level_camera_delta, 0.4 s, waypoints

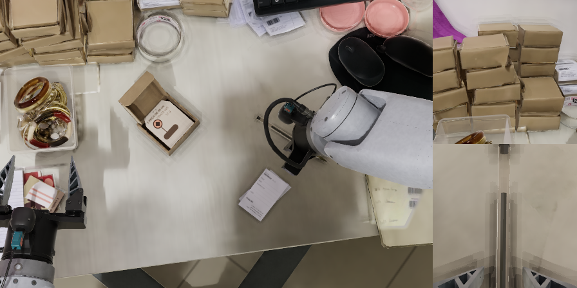R 135 1185 252, -21 97 15, 55 0 83, 21. L -251 1008 177, 1 27 96, 100 0 -1, 83. Camera 1202, 0 98 20, 100 0 0

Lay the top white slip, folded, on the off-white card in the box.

R498475493500500500501
